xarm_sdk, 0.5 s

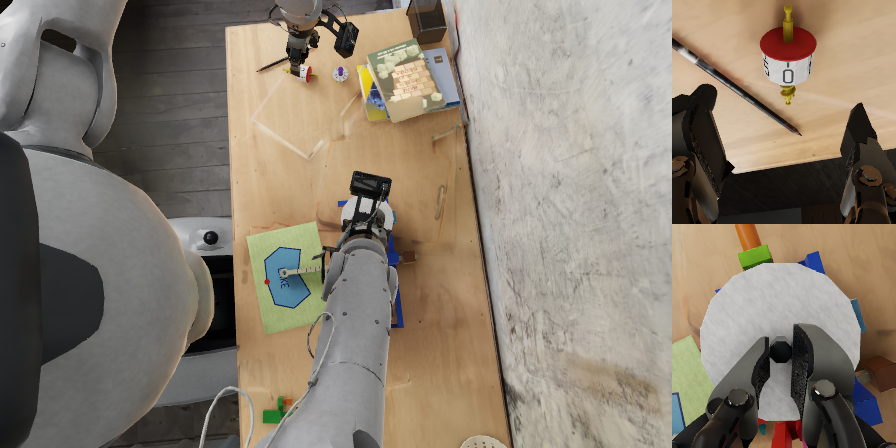R 392 133 140, 18 57 -80, 95 -32 -1, 13. L 286 542 81, -8 3 -100, -33 -94 0, 70. Camera 310 -26 949, 2 19 -98, 99 -10 0
right.set_servo_cartesian([392.0, 133.2, 140.3, -179.1, -36.6, 70.9])
right.set_gripper_position(90)
left.set_servo_cartesian([285.5, 541.8, 80.5, 179.9, 4.9, -19.6])
left.set_gripper_position(492)

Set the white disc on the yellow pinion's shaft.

right.set_servo_cartesian([392.4, 133.1, 135.9, -179.2, -36.4, 71.0])
right.set_gripper_position(0)
left.set_servo_cartesian([285.4, 541.9, 80.5, 179.9, 4.8, -19.6])
left.set_gripper_position(491)
